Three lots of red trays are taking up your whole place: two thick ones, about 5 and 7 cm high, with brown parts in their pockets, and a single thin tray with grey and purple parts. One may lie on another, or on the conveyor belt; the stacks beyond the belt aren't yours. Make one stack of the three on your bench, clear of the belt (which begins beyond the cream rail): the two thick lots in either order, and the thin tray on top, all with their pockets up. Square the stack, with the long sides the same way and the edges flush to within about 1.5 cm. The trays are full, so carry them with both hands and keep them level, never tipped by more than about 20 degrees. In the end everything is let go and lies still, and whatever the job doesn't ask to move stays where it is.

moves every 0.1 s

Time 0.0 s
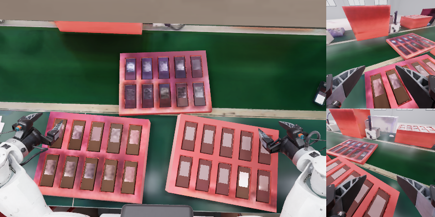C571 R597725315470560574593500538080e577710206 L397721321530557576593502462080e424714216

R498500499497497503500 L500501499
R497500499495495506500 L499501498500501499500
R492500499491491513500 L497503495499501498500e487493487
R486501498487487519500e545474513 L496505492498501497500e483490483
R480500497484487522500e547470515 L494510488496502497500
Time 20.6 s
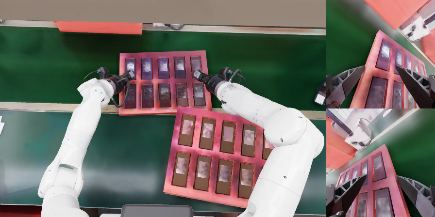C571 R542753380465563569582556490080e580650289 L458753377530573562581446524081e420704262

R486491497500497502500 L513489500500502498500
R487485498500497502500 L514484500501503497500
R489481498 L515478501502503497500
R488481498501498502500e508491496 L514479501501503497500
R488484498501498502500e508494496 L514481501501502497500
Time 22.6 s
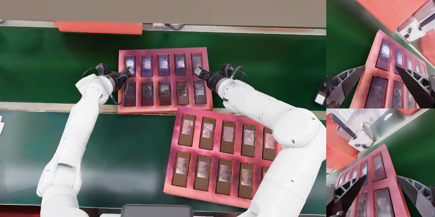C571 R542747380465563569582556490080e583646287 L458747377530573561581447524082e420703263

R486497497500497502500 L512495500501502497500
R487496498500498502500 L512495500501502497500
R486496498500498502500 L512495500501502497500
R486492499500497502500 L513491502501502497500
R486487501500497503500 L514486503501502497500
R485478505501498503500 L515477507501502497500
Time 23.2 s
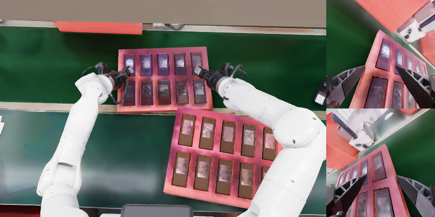C571 R542745381465564568582556490080e583644287 L458745378529574561581447525082e420703264

R486471508501498502500 L516470509502503497500
R486460508501498502500 L516459510502503497500
R486453506501498502500 L516453508502503496500
R487446503501497503500e515477487 L517445505503503496500
R488443500501497503500e519478483 L517443501502503496500
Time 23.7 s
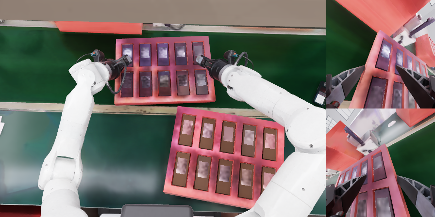C571 R542727384465565568583555490080e587636283 L458727381529574561581448525082e421700269

R502453488501498505500 L529453492503506494500e496492506
R512465477502497506500 L539465485503509493500e493496500
R518480467501497506500 L544482475502511493500
R519486463501497507500 L544489471502511492500
R519489460500496507500e536505458 L543495466500510491500
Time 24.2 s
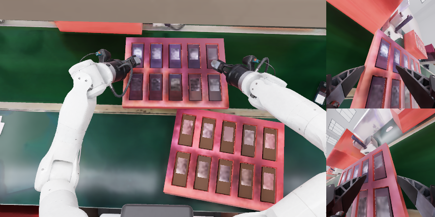C571 R555718370461563568580559491080e602631267 L470716371541570558579441516083e418700267

R517489460500496507500e535509455 L541494465500510492500
R516490463501498507500 L539494466501509492500e492506484
R513490464501498507500 L536494467501509492500e491504485
R508489470502498506500 L532495470501508494500
R506488475502498506500 L528495474501507494500
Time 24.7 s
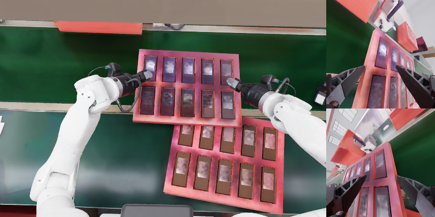C571 R567717352457561567577563492080e614637246 L481716357552567554576435508083e415703260

R502489479501498505500 L525495477500507495500
R500490482502498505500 L523495480500506495500
R498490485502498504500 L520494483500505496500
R497492486501498504500 L519495483500505495500
R496492487502498504500 L518495485500505496500
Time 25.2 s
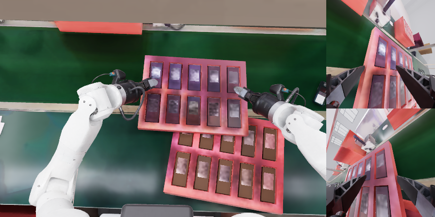C571 R572717344456560567576564493080e618647232 L486715351556565551574433505083e415704257

R496493487501498504500 L518495485500504496500e495499496
R495493487501498505500 L518495485501504496500e495499495
R496492488502498504500 L518495485501505496500
R496493486501498504500 L518495484500505496500
R496493485501498504500 L518495483500505495500
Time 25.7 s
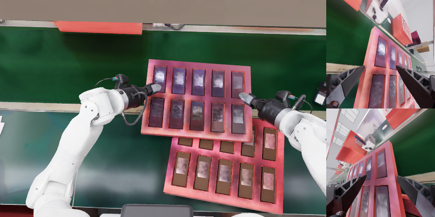C571 R575716338454559567575566494080e617659221 L490715346559564549572431502083e413704254

R498495482501498504500 L519495480500505495500
R499497480501498505500 L520495479500505495500
R501497476501498505500 L522493476500506495500
R503497472500498505500 L523494473500506495500
R506497466500498505500 L526494468500507494500
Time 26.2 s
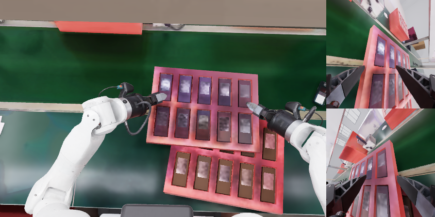C571 R581715328452557567574568495080e613669208 L495715336564562546570428499083e412706250

R508498462500498505500 L527495464500507494500
R508499461500498506500 L527495462500507494500
R509499461500498506500e489493466 L527495461500507494500
R507498463500498505500e492485470 L525495463500507494500
R506503463499498504500 L524495465499507494500
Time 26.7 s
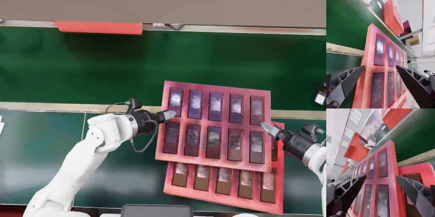C571 R590714310449554567571571497080e606669192 L504715321571558540565424494083e411708241

R504502465499498504500 L521494467499506495500
R504498468500498504500e493483479 L521493467500506495500
R505498470500498504500e495478481 L521494467500506494500
R505502467498498504500 L521495467499506494500
R505501468499498504500 L520495467499505495500
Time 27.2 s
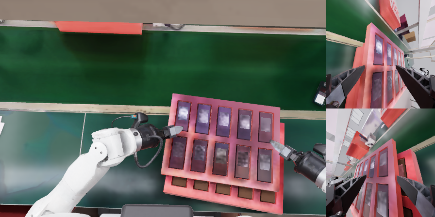C571 R596714294447553566569573497080e601663182 L510715308576555535562422491083e411708234

R505500470500498504500 L520495467500505495500
R505503473500499504500 L518499469499506495500
R505506476500499503500 L515502472499505495500
R501506483500498503500 L512502479499504496500
R499506489 L509502484499503497500
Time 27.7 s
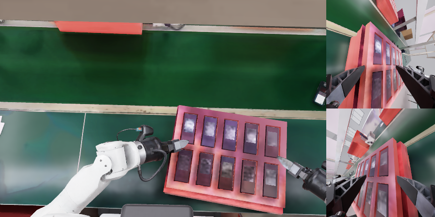C571 R601717283445551566567574498080e598660177 L514717298579552532558419488083e410708227

R496502496e497507498 L507499491500502497500
R494499499e497508498 L505497492500502498500
R494495502502499502500 L505496494
R494496501 L505496495
R493497501 L505496495
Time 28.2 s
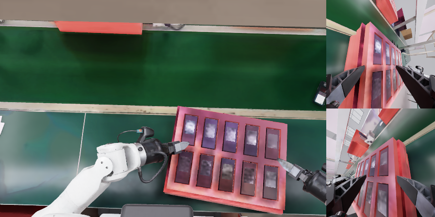C571 R601719281445552565567575497080e597661177 L515718297579552531558419488083e410708226

R493497502 L504496495499502498500
R493497502 L504495495499502498500
R493497501 L504495496
R493497501 L504496496
R493497501 L504496496
R493497501 L504496496
R493497501 L504496496
R493497501 L504496496
R494499501 L505498495
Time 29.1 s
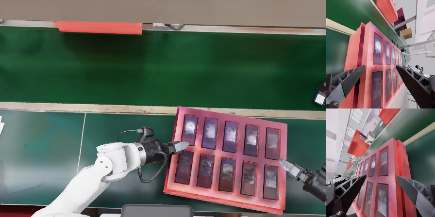C571 R601719282445552565567575497080e597662177 L515718297580552531558419488083e410708226

R494500502 L506500494
R495501502 L506501494500501498500
R495501502 L505500494
R494500502 L505499494
R493499502 L505498495
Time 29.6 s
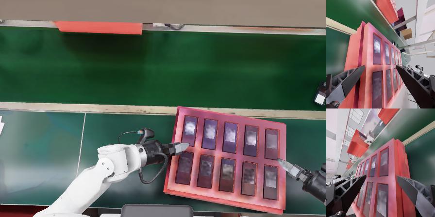C571 R602720282445551565566575497080e598662178 L515720296579552531558419487082e410708225

R496500501 L503499497
R498501500 L501500498
R503501499 L495501499
R508501499 L490501500
R507501499e502505503 L492502500
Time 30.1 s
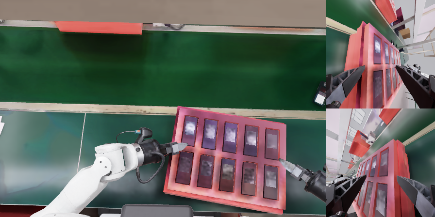C571 R603720281443550565565576499080e599662179 L513719296581550530555418487081e408707224

R503502499e499506501 L496502500
hold
hold
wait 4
R502495500 L497495500
R505490500 L494490500
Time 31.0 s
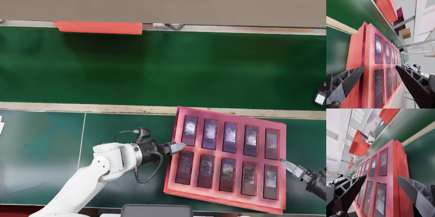C571 R604719281443550565565576499080e599662179 L512719296581550529555418488081e406706224

R512480499 L489479502
R516473498 L485471503
R517471498 L482468505
R517472497 L482468505
R513480498 L486475504
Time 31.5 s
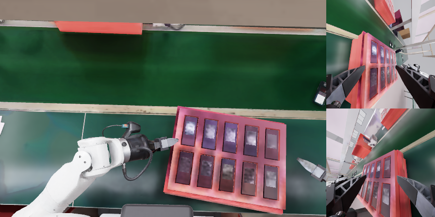C571 R612705280443549566565576500080e600658179 L505706297581550529555417488081e401702228

R509487499e502501503 L491483504
R504494499e501504502 L496492502
R502496502 L498497501
hold
hold
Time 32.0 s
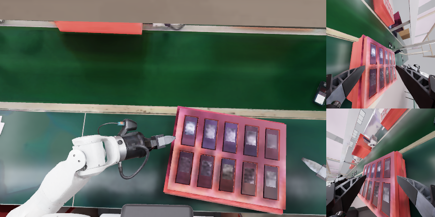C571 R613703280443550565565576499080e601658180 L503703298581550530556418487081e399700229

hold
hold
hold
hold
hold
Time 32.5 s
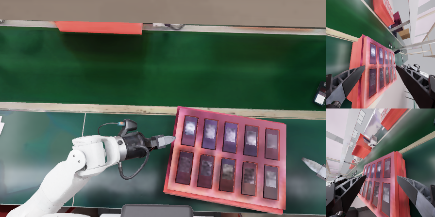C571 R613703280443550565565576499080e601658180 L503702298581550530556418487081e399700229

hold
hold
hold
hold
hold
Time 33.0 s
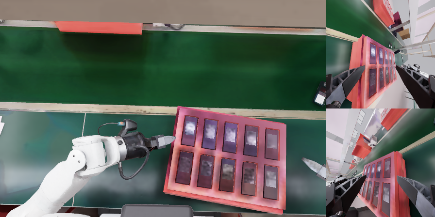C571 R614703280443550565565576499080e601658180 L503702298581550530556418487081e399700229

done
